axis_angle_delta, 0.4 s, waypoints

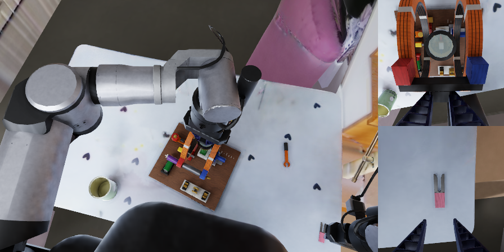R 197 -462 67, 1 0 -100, -10 -100 0, 38. L 361 -3 254, -2 1 -100, -25 -97 -1, 22. Camera 140 -12 915, 36 8 -93, 23 -97 0

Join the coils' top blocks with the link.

right position: -0.1 0.0 -2.5; rotation: 0.69 0.69 0.21 0.7
left position: 0.1 0.0 0.1; gripper: 3.5
